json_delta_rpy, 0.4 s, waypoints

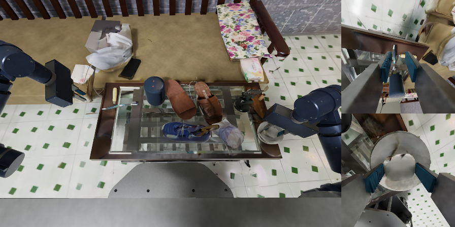R 417 -453 72, 5 -2 -100, -50 -87 -1, 53. L 553 389 150, 17 -21 -96, 96 27 11, 24. Base. Head 0 63. Camera 153 -1 751, 46 0 -89, 0 -100 0

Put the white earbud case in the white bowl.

{"right": {"position": {"x": 1.5, "y": -0.8, "z": -25.7}, "rotation": {"roll": -0.1, "pitch": 0.1, "yaw": 0.0}, "grip": 0.18}, "left": {"position": {"x": -0.1, "y": 0.0, "z": -0.1}, "grip": 0.26}, "head": {"pan": 0.0, "tilt": -0.1}}
